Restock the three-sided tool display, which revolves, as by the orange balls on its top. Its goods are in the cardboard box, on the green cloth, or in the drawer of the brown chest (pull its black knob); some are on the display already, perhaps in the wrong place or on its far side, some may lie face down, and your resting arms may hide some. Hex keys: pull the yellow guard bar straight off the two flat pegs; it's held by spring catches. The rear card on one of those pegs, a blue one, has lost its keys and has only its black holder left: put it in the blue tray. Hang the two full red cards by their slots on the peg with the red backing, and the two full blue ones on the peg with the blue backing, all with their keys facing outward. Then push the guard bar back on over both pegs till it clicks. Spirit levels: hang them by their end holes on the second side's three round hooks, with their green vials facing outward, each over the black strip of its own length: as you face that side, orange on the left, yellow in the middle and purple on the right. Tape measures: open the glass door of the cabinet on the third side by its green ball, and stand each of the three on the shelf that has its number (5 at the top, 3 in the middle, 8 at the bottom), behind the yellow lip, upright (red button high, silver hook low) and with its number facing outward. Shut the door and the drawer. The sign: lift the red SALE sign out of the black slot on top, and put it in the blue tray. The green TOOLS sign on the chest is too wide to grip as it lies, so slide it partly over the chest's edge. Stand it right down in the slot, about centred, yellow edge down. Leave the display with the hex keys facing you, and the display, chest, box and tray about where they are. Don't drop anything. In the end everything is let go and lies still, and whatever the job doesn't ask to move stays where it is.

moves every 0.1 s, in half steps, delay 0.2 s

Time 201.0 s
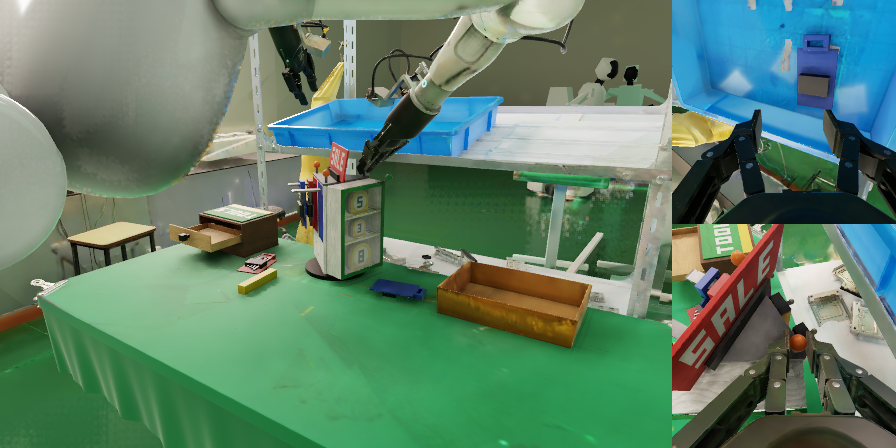C516 R519547515456566561578494563016e563471398 L486509585527581551460558429058e417438504

R505496504 L501504497
R505496504
R505496504
R505496504
R505496504
R505496504 L493506481491502493500
R505496504 L487514461482506490500
R505496504 L478518450475506485500
R505496504 L479520440472506479500
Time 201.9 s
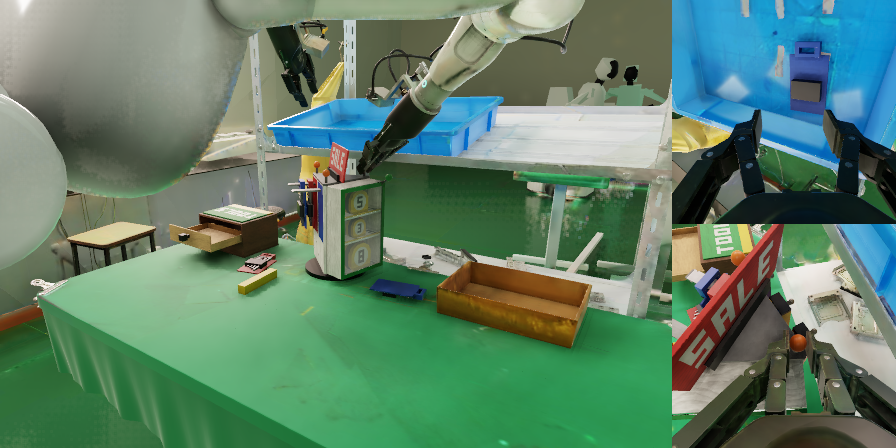C516 R519547515456566561578494563016e563471398 L485511580532583545460555427058e413439505

R505496504 L483514463483504487500
R505496504 L483514463482504485500
R505496504 L485518442474508480500
R505496504 L480516465481502488500
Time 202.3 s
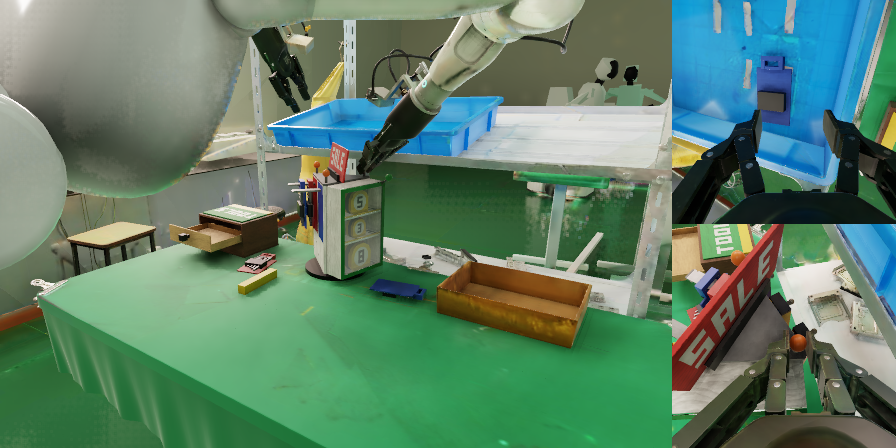C516 R519547515456566561578494563016e563471398 L482514570544585530462547420058e402443508

R505496504 L485514462482504485500
R505496504 L487516443477508476500e430532504
R505496504 L480516465482502485500e447518501
R505496504 L484512465484502484500
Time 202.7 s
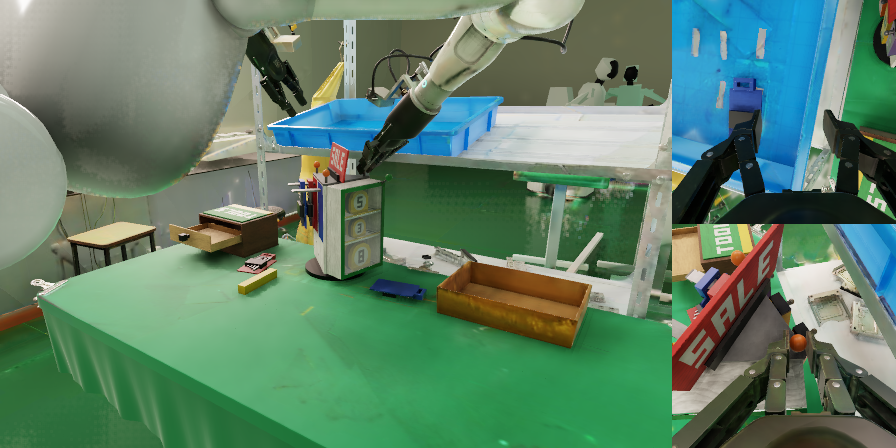C516 R519547515456566561578494563016e563471398 L478518559555582514464539415058e391449510

R505496504 L488514447480506477500
R505496504 L481516467485502486500
R505496504 L483514463484502484500
R505496504 L486514444480506474500
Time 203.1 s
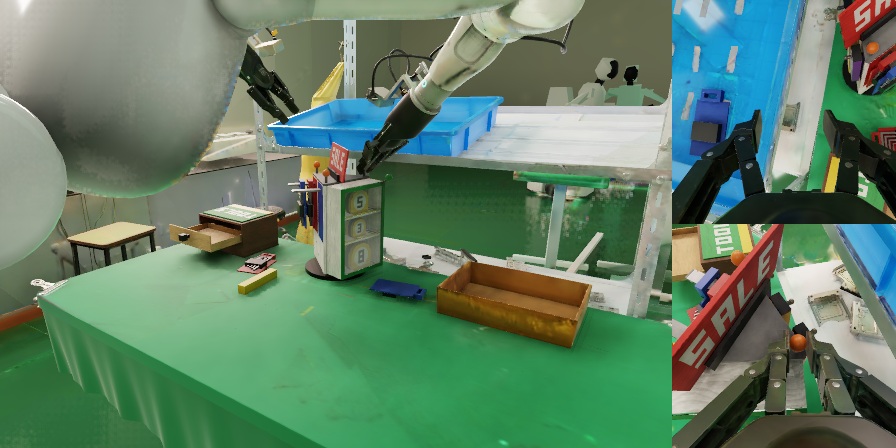C516 R519547515456566561578494563016e563471398 L475522552564577503466532411058e379456510

R505496504 L480518465484502484500
R505496504 L484514465485500483500
R505496504 L487514445482502473500e441552479
R505496504 L480518465485500483500
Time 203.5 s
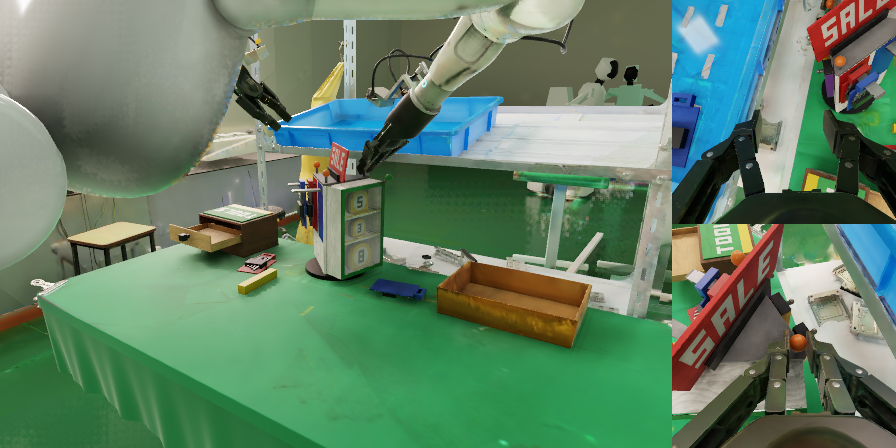C516 R519547515456566561578494563016e563471398 L473523542575566492467527409058e370465508

R505496504 L486520469484498481500
R505496504 L490526450482500473500
R505496504 L483532466485498483500
R505496504 L493530472487496482500
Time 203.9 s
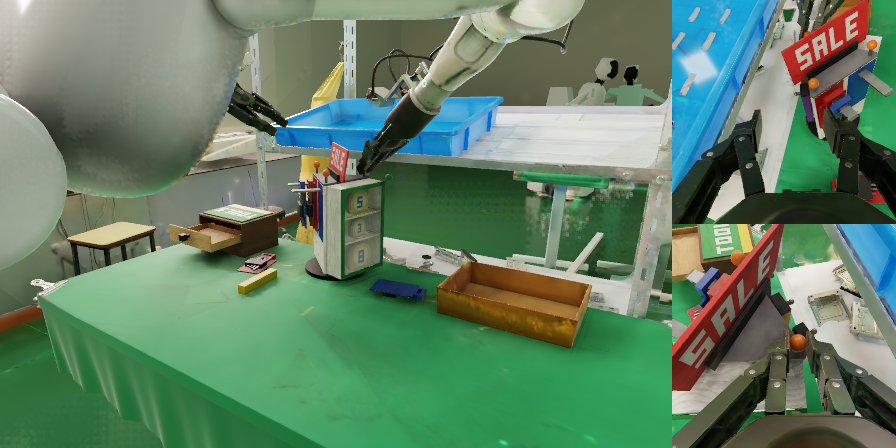C516 R519547515456566561578494563016e563471398 L469529532585551484470521407058e361475504

R505496504 L498538464485494474500
R505496504 L488544468485494483500
R505496504 L496542477488488484500
R505496504 L505550476489484477500
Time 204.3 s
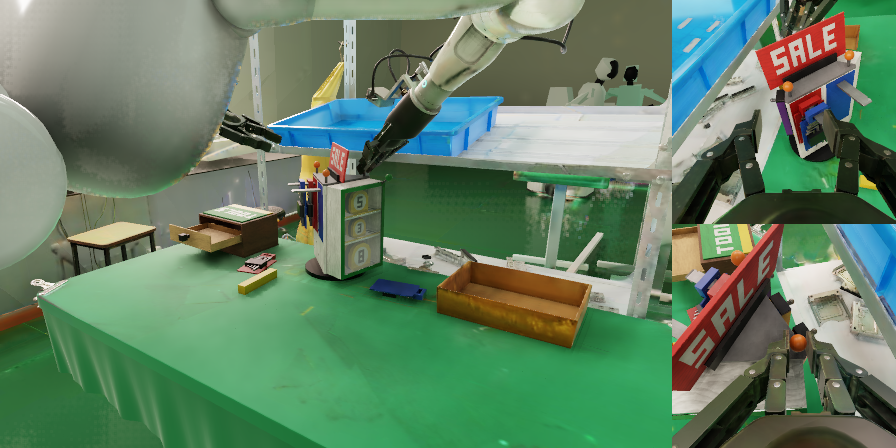C516 R519547515456566561578494563016e563471398 L468536524591537482475516405058e355486498

R505496504 L498556476488486484500
R505496504 L503554482489484485500
R505496504 L509556483491480480500
R505496504 L505560481487482486500
